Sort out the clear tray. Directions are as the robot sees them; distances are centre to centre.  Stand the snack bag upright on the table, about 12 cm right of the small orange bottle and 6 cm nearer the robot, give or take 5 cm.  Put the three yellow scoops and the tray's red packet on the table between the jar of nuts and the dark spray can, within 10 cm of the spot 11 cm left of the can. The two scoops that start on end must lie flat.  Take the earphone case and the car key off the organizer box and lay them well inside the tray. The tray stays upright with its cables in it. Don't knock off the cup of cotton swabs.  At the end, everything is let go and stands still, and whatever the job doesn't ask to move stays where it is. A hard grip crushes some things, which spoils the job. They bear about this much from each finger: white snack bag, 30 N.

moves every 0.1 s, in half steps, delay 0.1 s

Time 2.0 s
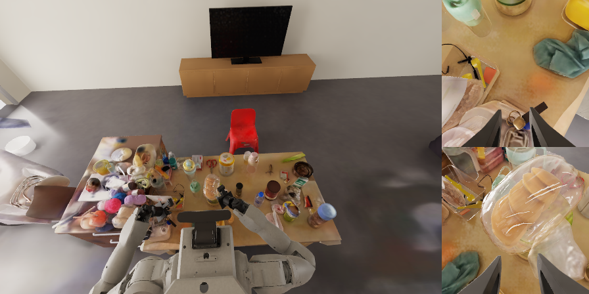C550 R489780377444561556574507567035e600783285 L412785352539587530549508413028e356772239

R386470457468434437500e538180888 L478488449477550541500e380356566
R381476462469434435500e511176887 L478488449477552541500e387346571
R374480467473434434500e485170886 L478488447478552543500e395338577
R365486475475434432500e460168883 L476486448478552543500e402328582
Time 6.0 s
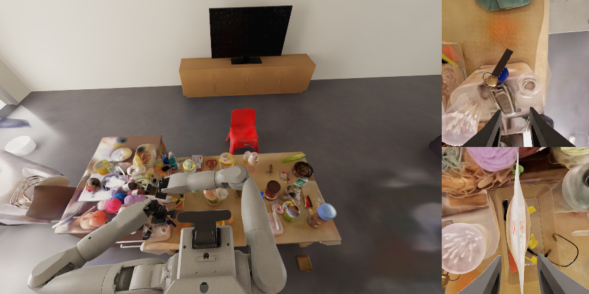C550 R391784380458590511509492599035e519712370 L407782338507600497498497400028e326720263

R499498506 Le499490504
R501498506 Le499490504
R502498508 L496498501
R501498506 L498498502
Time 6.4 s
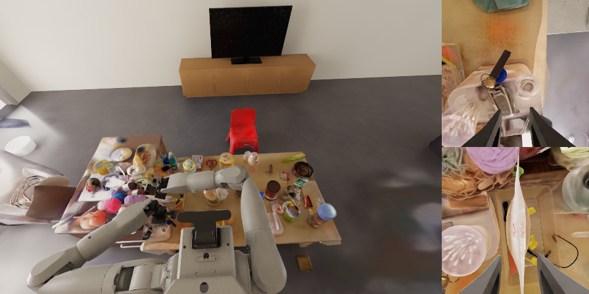C550 R390784380458590511509492599035e519712369 L407782337507600496498496400028e326719264

R501500506
R501500504 L502504498
hold
hold
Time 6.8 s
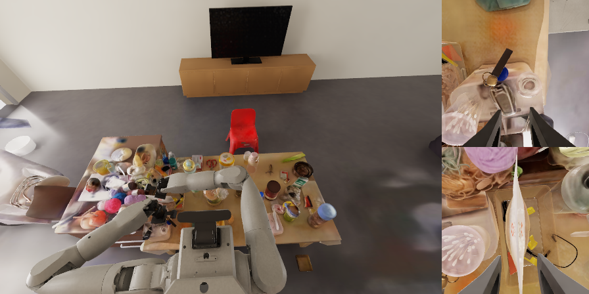C550 R390784381458590511509492599035e518712369 L407782338507600496498497400028e326718264

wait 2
R491520504500500500493
R483542507500500500493
R477558506500502500495
R473566495e472568481
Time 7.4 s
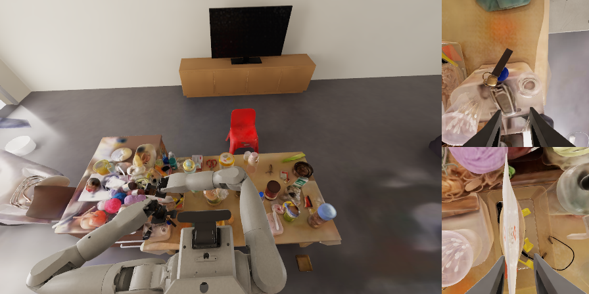C550 R389788384458590513510490599028e516714369 L407782338507600497498497400028e326718264

R473560495e473574479
R477562494
R489540494496502499478
R491510496498500500478
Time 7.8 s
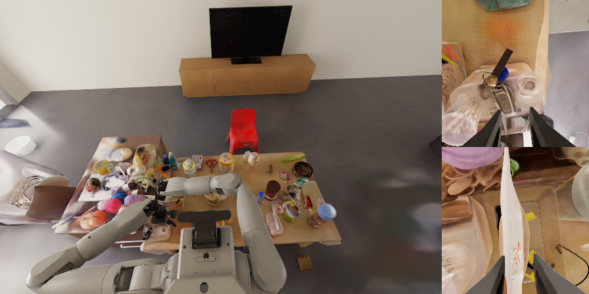C550 R385800384459590512510491599021e512724366 L407782338507600497498497400028e326718264

R493494497498500502491
R494492499e500506498
R494492499
R496494499
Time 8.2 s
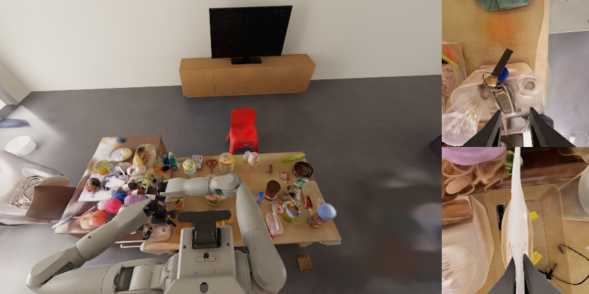C550 R384801383459591511510492599006e511725365 L407782338507600497498497400028e326718264

R498476500500500500507
R498454500
R498424500
R498408502e514470511
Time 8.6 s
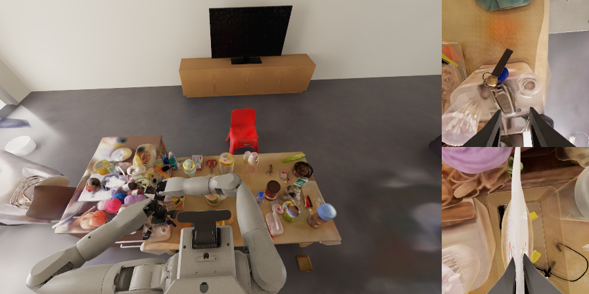C550 R384796383460591511510492599006e511723366 L407782338507600497498497400028e326718264

R507410505e517450515
R511416504
R513428506
R510436508
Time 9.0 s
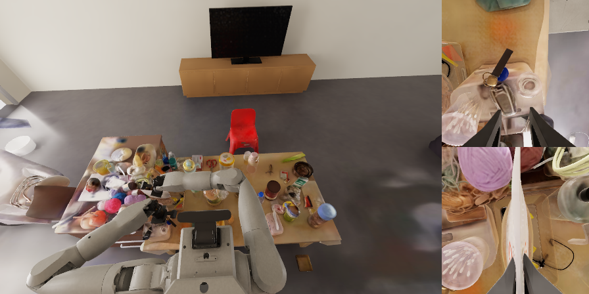C550 R385780383459591511510493599006e513714368 L407782338507600497498497400028e326718264

R505464505
R502488502
hold
R501504496
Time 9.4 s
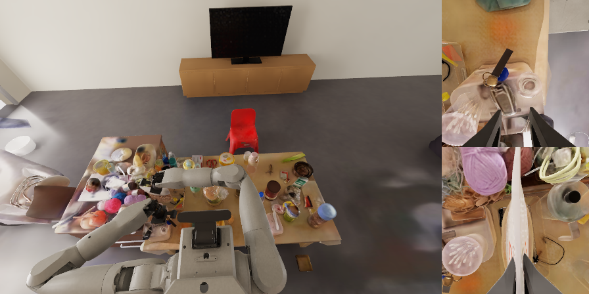C550 R386773384459590512510491599006e515708369 L407782338507600497498497400028e326718264

hold
hold
hold
hold
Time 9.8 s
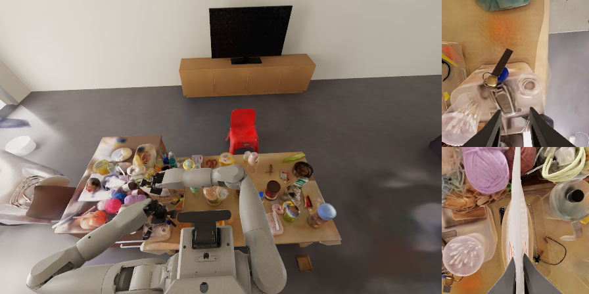C550 R386774383459591511510492599006e516708369 L407782338507600497498497400028e326718264

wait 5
R526498495
R551498492500502502500
R572496492
R577498497e576480512
R575498496500504500500e571474509
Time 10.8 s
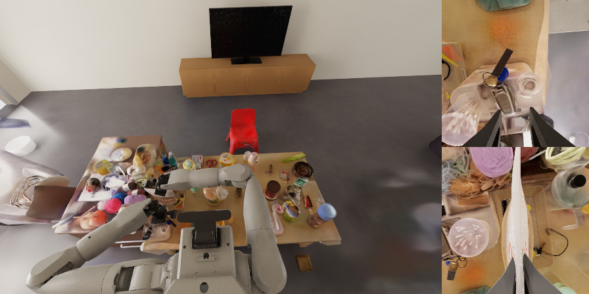C550 R395773381458590512511492599006e525708371 L407782338507600497498497400028e326718264

R572490494
R568488491500502502500
R572492492500504502500
R574494492
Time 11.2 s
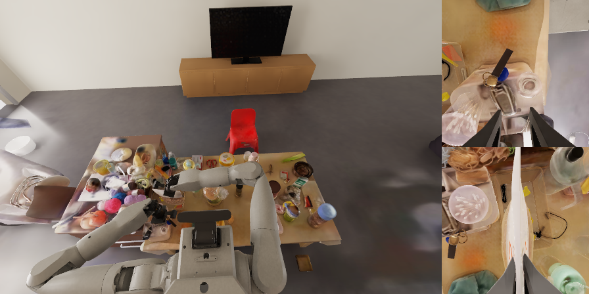C550 R409773379459590513512491599006e538705372 L407782338507600497498497400028e326718264

R571494488500504502500e571480497
R569492487e570478495
R569488487500504502500
R568488485501506504500
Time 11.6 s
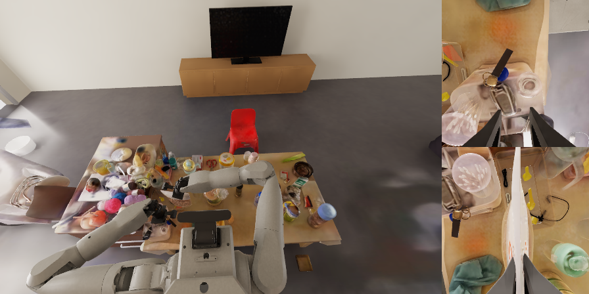C550 R425771375458590514515492599006e554703371 L407782338507600497498497400028e326718264

R570490484500506502500
R569490479498504500500
R567488479500504502500
R567488479500506502500
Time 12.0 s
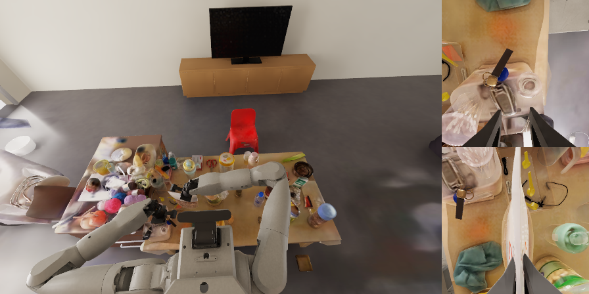C550 R436770371458589515518492598006e566702369 L407782338507600497498497400028e326718264

R569490477500506502500
R568492475500506502500
R566490475500506502500
R567488479498506502500
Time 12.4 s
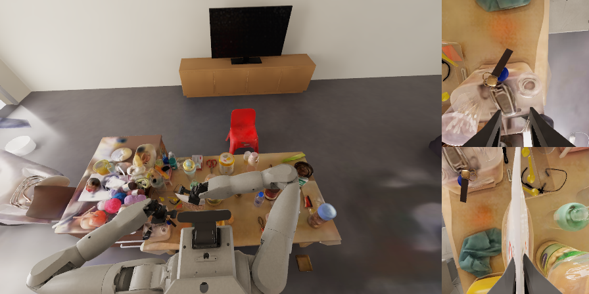C550 R450768366457589517521492597006e579702364 L407782338507600497498497400028e326718264

R567488479498506502500e572512464
R570490481500508502500e574518459
R569494479498508502500
R573500478496508501500
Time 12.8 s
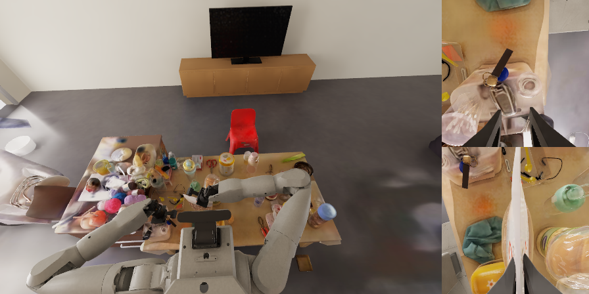C550 R462765362457588519526492596006e593703357 L407782338507600497498497400028e326718264

R572496482498510500500
R573494490500512500500
R572494492500514502500e572524439
R573496496498516502500e571530433
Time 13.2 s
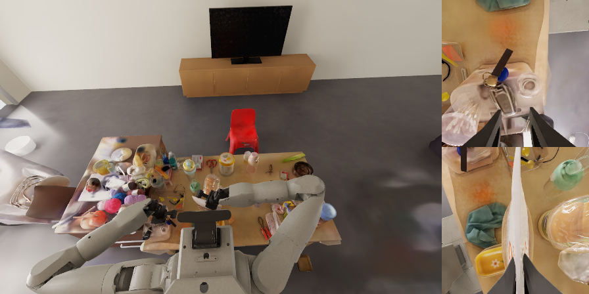C550 R476764358458588520532493595006e606704348 L407782338507600497498497400028e326718264

R574504494496518501500
R578510493496518499500
R575502498498518500500
R574502502498520502500e560522421
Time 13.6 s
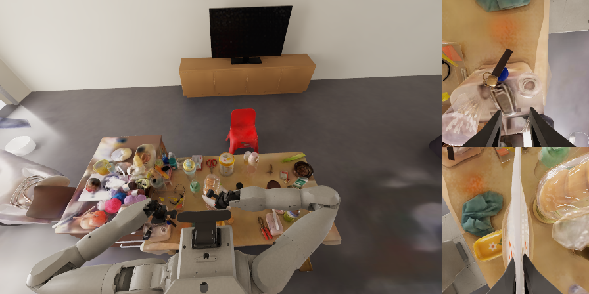C550 R490764357460589524543495590006e619707335 L407782338507600497498497400028e326718264

R574504502498520500500e556526418
R577512497496522501500
R578518491494522499500
R575514496496526501500
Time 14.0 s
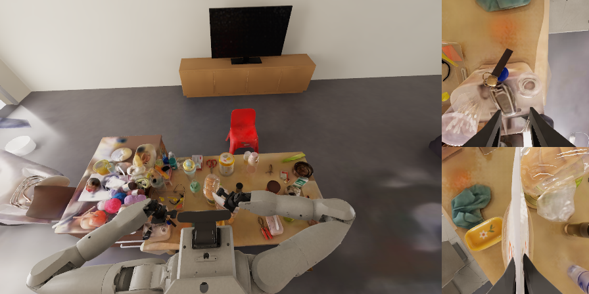C550 R505765357463588528555496584006e630710319 L407782338507600497498497400028e326718264

R571510501496528501500
R572516494494528501500
R572518492494530501500e531512419
R570520493494532501500e527512419
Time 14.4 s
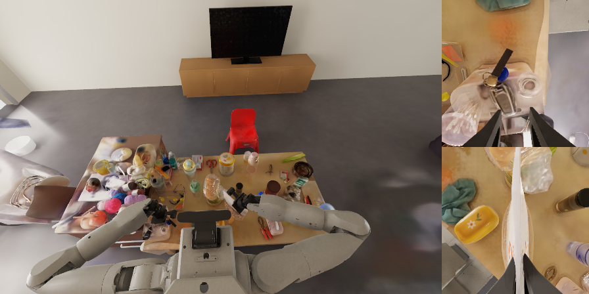C550 R518766358468589533569498572006e637710305 L407782338507600497498497400028e326718264

R572526492494534501500e524506422
R555526487494524501500e517502442
R546522487494518499500
R534512496496516501500
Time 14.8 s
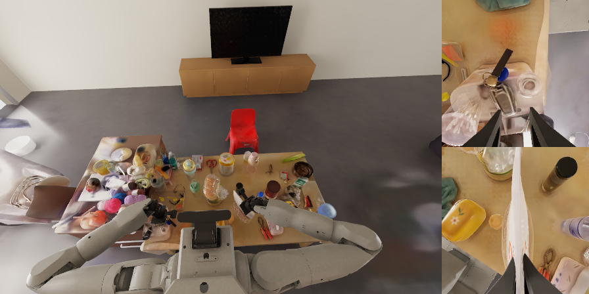C550 R530770357475590536581500558006e641710292 L407782338507600497498497400028e326718264

R532510498498516500500
R532510496498514500500
R516506497498508500500
R511506496498506500500
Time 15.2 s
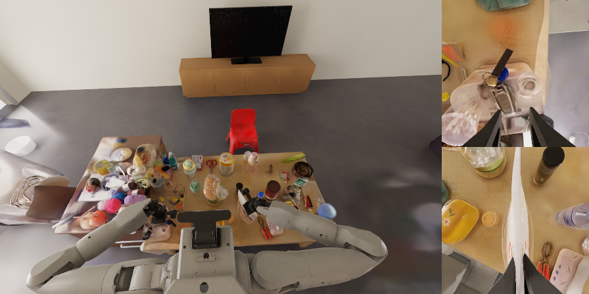C550 R537771356479590537587500549006e643709286 L407782338507600497498497400028e326718264

R512506498498506500500
R514506497498508500500
R516506497498508500500
R516508497498506500500
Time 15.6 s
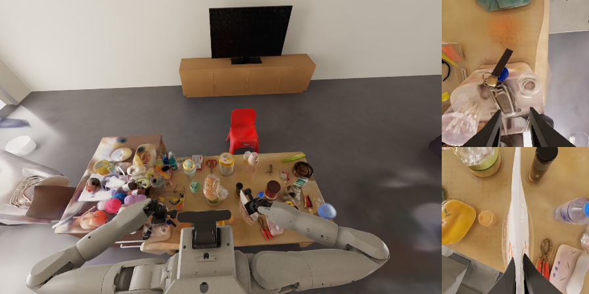C550 R538772356480591537589501546006e643709284 L407782338507600497498497400028e326718264

R516508497498506502500
R512506498498506502500
R506504499
hold
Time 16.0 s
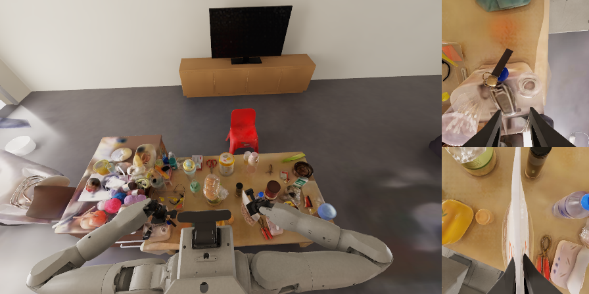C550 R541773356481591537590502543006e644708281 L407782338507600497498497400028e326718264

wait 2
R503522483
R505540464
R508554447
R507556442
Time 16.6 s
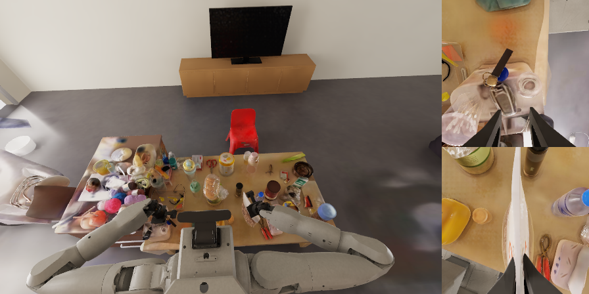C550 R542777353481590538591501542006e644708278 L407782338507600497498497400028e326718264

R508554446
R509552449
R504532467
R501530475
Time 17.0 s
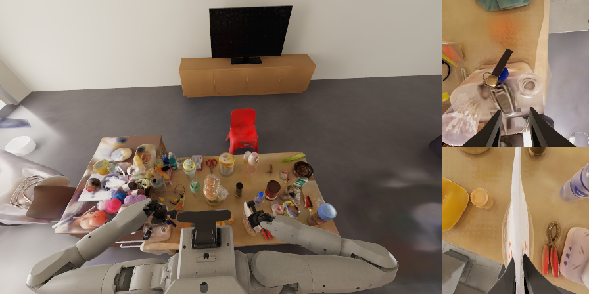C550 R544788342481591537591502542006e645708272 L407782338507600497498497400028e326718264

R499532484
R501528485
R501528485
R499526496e499502515
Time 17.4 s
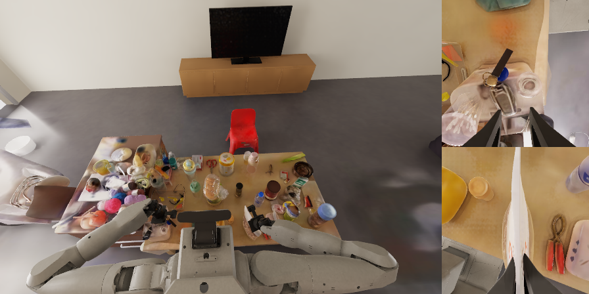C550 R544793339481591537591502542006e645708271 L407782338507600497498497400028e326718264

R498526498e499504518
R498526492
R497530484
R497522493
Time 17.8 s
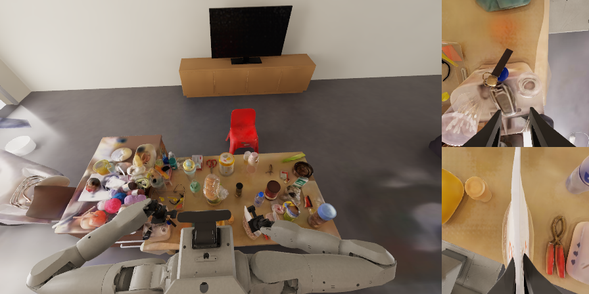C550 R544797339481591537591502542006e644709273 L407782338507600497498497400028e326718264

R496514501
R498516500
R498518498
R498516498
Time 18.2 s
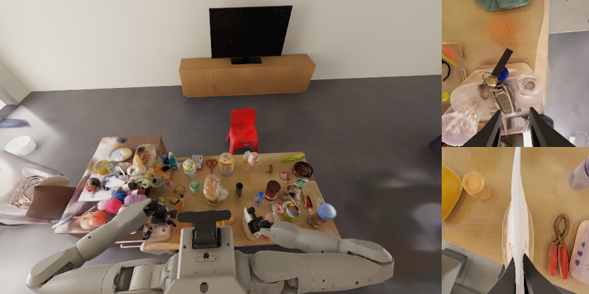C550 R544800338481591538591502542006e644710274 L407782338507600497498497400028e326718264

R498508498
hold
hold
hold
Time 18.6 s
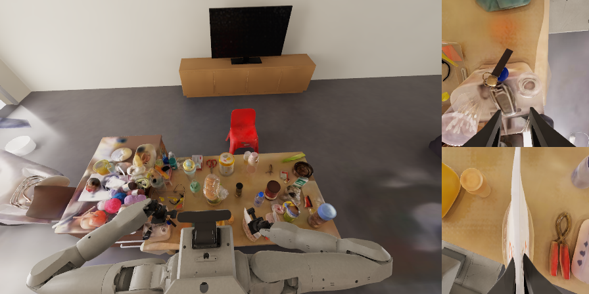C550 R544802338481591537591502542006e644711274 L407782338507600497498497400028e326720264

R498502500 L497504525498502502500
R498504500 L494508552499506506500
R498504500500500500540 L496508584503508506500e533608555
R498502500500500500540 L495506599503512507500e537594574
R500502500500500498527 L490508608500516512500e538582590
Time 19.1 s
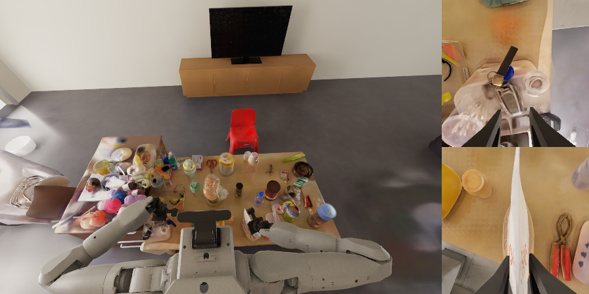C550 R544802338481591537591502542029e644711274 L406784342504600494495495400028e329729267

R502502500500500498507 L487512621501518516500e543578606
R500476498507496503500 L485516631498524523500e546564623
R500450498514496508500 L484520640495528527500e544536644
R506430499520496510500 L481522642494532532500e540512653
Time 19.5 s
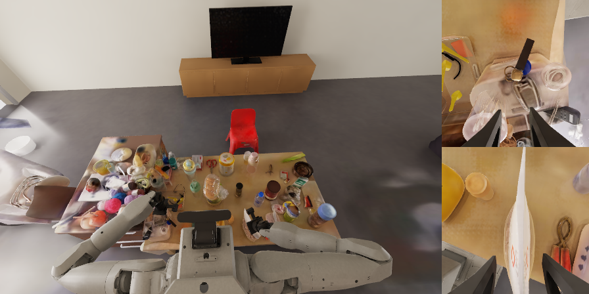C550 R543800338478589540590502544045e644710273 L404786351500600494490494401028e332736274

R513426504522496510500e504426438 L475524647492534534500e539494661
R515440503518498507500e502432455 L475522643492534534500e537482658
R518438501520496508500e497418443 L468528653494540534500e538480656
R515454491514496508500e496430450 L470522638496536531500e533470640
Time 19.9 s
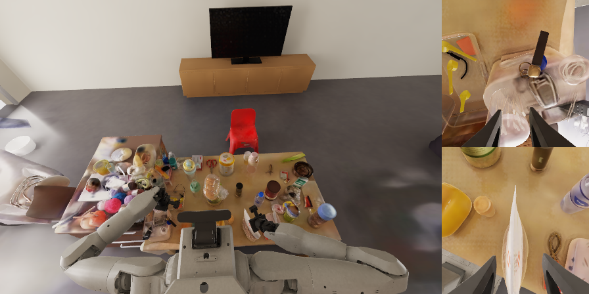C550 R544788341472582551589502546045e645701263 L403789358494599492484491402028e334738282

R529444494518496507500e491418431 L463528648496542531500e535470638
R526468495511498502500 L466522633497538527500e530464623
R529472501509500502500 L461532638504542522500e524466605
R522464510513498506500 L456542641509548515500e521468588
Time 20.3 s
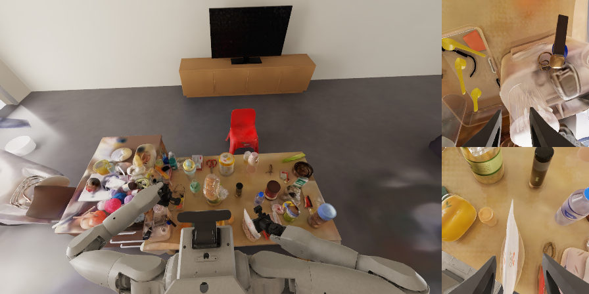C550 R547779341466575557587502549045e644689253 L402793367488599491475488404028e336737291

R522474508511500502500 L453556639517552503500e512472561
R517492503 L454564629521552492500e504478532
L466542588515534491500e501484516
L474530544512520488500
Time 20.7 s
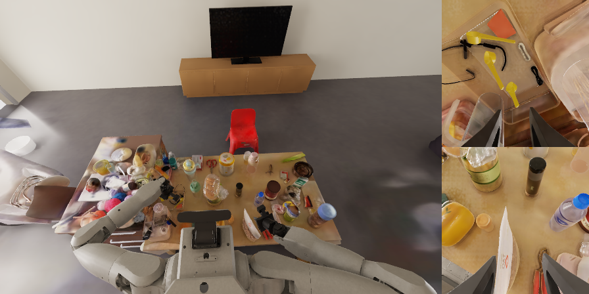C550 R550775342465571561587500549045e643684248 L396802386487599503450496413028e338735298

L488528523511520482500
L486532511507514484500
L480534500504510487500
L491528504506512487500
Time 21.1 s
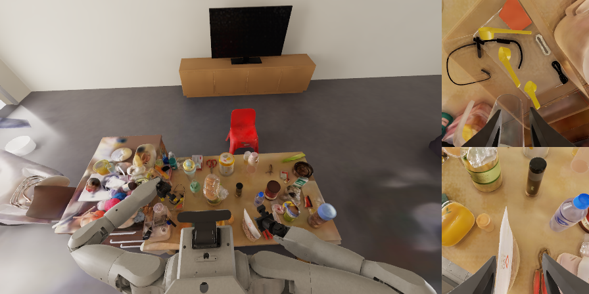C550 R550775342465571561587501549045e643685248 L394807391499599512440509421028e336734296

L490526502504510487500
L490522502504506489500
L492516500502504491500
L492514500503504493500
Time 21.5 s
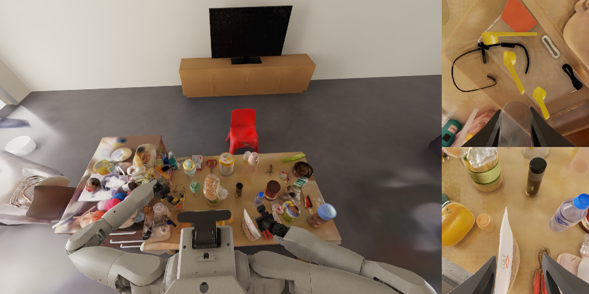C550 R550775342465571561587501549045e643685248 L393812392509598515435517426028e335733293

L494514501502506491500
L494516499502506489500
L494516499500504492500
L494510499
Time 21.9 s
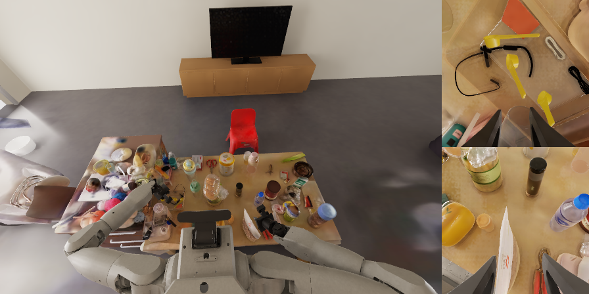C550 R550775342465571561587501550045e643685248 L392815393516597516433523429028e335733291

L498504500
hold
hold
L503524504
L507550507
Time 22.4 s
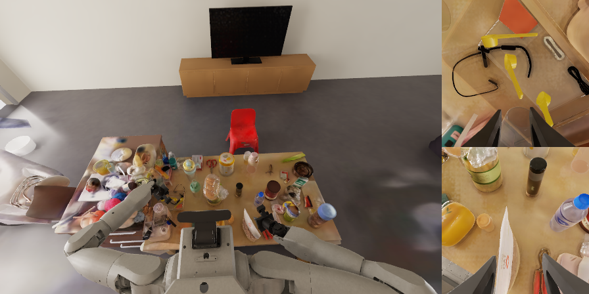C550 R550775342465571561587501550045e643685248 L392815393516597517434523429028e335734291

L509562506
L516560501
L513550504
L507544507
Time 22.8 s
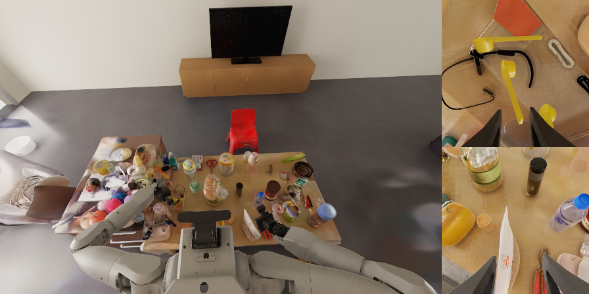C550 R550775342465571561587501550045e643685248 L393826394517597516434523429028e337738293

L505526505500500500495
L504512499498500500495
L502502500500500500490
L500500500500500500490
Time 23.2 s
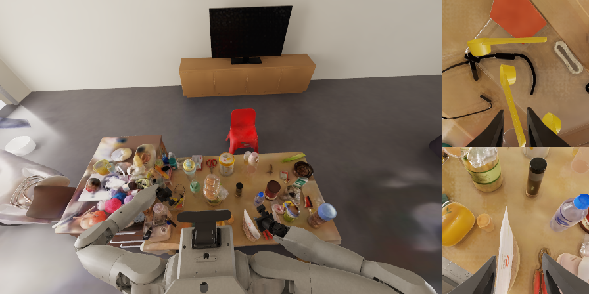C550 R550775342465571561587501550045e643685248 L394830395517597516434523429021e339741295

L500500500500500500490
L500498500500500500493
L500500500500500500495
L500502498500500500495
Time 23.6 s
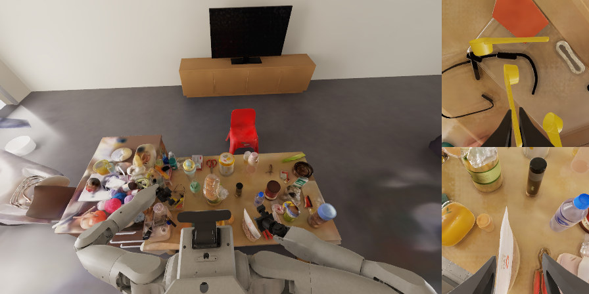C550 R550775342465571561587501550045e643685248 L394830396517597517434524429005e339741295

L499504494
L499504494
L499504496
L500504498
L497476493498500500505
L493448487
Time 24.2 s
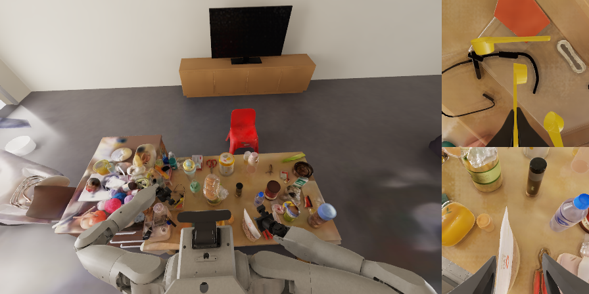C550 R550775342465571561587501550045e643685248 L394830395517597516434524429002e339740294

L496416491
L501394504
L509396515508500498500
L512414512506500499500e492486491
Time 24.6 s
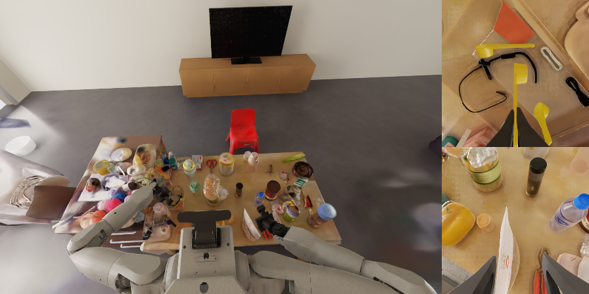C550 R550775342465571561587501550045e643685248 L394817391516598514433521428002e336735292

L505454507e497498494
L506490501
L505508495
L503498504
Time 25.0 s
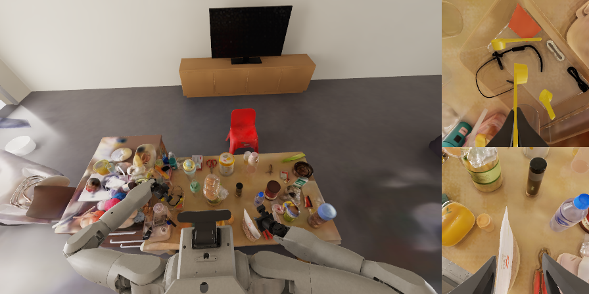C550 R550775342465571561587501550045e643685248 L395809392516598515433522429002e335733291

L502490508
L502490510
L502490508
L501492506
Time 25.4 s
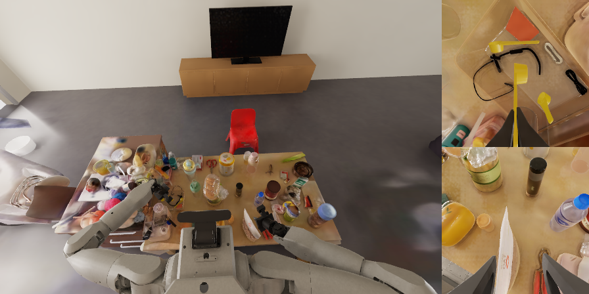C550 R550775342465571561587501550045e643685248 L395809391516598515434522428002e335734290

L501496504
hold
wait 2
L515496493495492497500
L528492486489484494500
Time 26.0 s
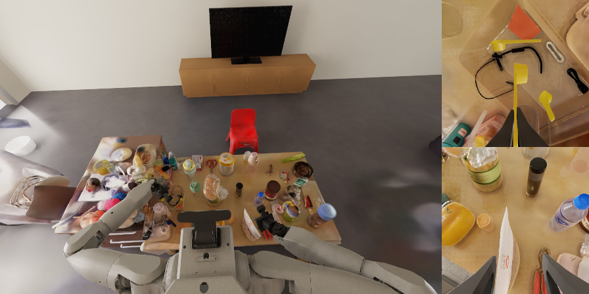C550 R550775342465571561587501550045e643685248 L395809392516598515435522427002e335734291

L543488480482478491500
L555486477481472487500
L561488476481470485500
L558490475481472485500
